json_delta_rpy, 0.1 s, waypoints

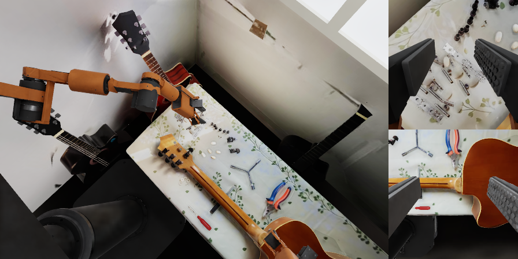R 377 -401 311, 24 2 -97, -1 -100 -2, 72. L 534 32 86, 29 -37 -88, -70 -71 7, 43. Camera 318 -137 979, 17 17 -97, 70 -71 0

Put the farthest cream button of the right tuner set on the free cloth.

{"right": {"position": {"x": 0.5, "y": 0.0, "z": 0.2}, "rotation": {"roll": 0.0, "pitch": -0.1, "yaw": 0.0}}, "left": {"position": {"x": 1.0, "y": 2.3, "z": -6.4}, "rotation": {"roll": 1.0, "pitch": 0.5, "yaw": 1.0}, "grip": 0.26}}
